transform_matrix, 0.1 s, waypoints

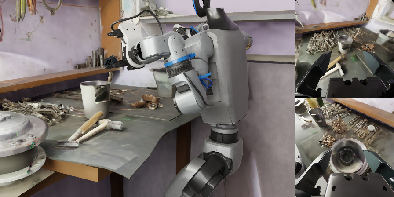R 268 -226 184, 53 62 -58, 76 -65 0, 82. L 166 269 191, 88 -39 -27, -39 -92 7, 82. Camera -367 951 272, 53 -82 -21, -84 -54 -1
right matrix: 0.374 0.758 0.535 0.268 0.438 -0.653 0.618 -0.226 0.818 0.003 -0.576 0.184; gripper: 0.082
left matrix: 0.277 -0.389 0.878 0.166 -0.049 -0.919 -0.392 0.269 0.959 0.066 -0.274 0.191; gripper: 0.082

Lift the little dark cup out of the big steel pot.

right matrix: 0.404 0.818 0.410 0.275 0.599 -0.575 0.556 -0.223 0.691 0.021 -0.723 0.174
